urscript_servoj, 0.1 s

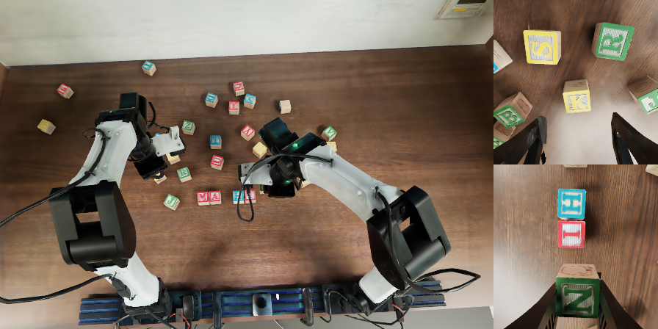R joints 31 102 69 -49 -14 -58, 281 -27 81, 0 28 -96, 100 3 0, 29. L joints 3 108 79 -60 0 66, 348 270 79, 0 0 -100, -88 -48 0, 57. Camera 22 31 908, 36 -1 -93, -4 -100 -1
servoj([0.5438, 1.7756, 1.2066, -0.8541, -0.2395, -1.0204]) # right
rq_move(182) # right
servoj([0.0501, 1.8908, 1.3870, -1.0503, -0.0017, 1.1551]) # left
rq_move(113) # left

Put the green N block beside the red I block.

servoj([0.5573, 1.7759, 1.1670, -0.8261, -0.2284, -0.9999]) # right
rq_move(220) # right
servoj([0.0594, 1.8995, 1.3617, -1.0246, -0.0030, 1.1223]) # left
rq_move(111) # left
